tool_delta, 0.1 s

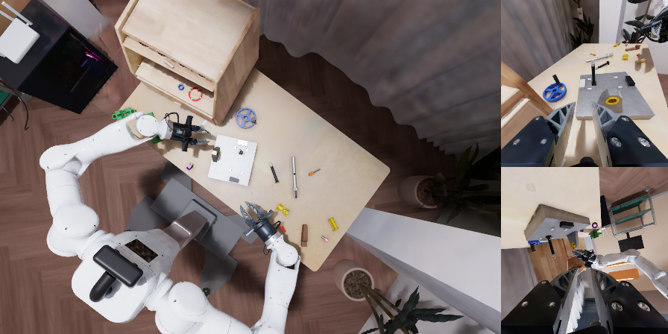R -25 1117 -103, -62 17 76, -77 -26 -58, 22. L -189 1155 182, 83 54 -11, -19 11 -98, 25. Camera 1280, 0 100 5, 100 0 0

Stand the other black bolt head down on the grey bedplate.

R500500500500500500499 L489495485502499505501
